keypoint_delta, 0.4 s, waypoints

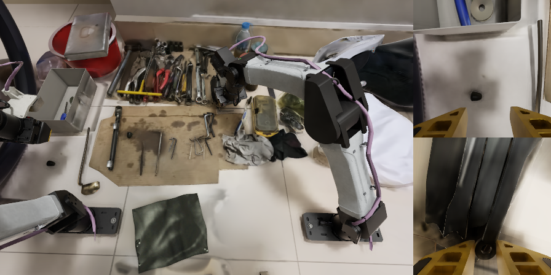R 69 600 463, -8 95 30, 95 -1 30, 17. L -491 481 256, -13 96 25, 99 14 -3, 35. Camera 617, -1 89 46, 100 1 0

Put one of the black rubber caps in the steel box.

R500500500516500505483500495 L494559456478491531488488520
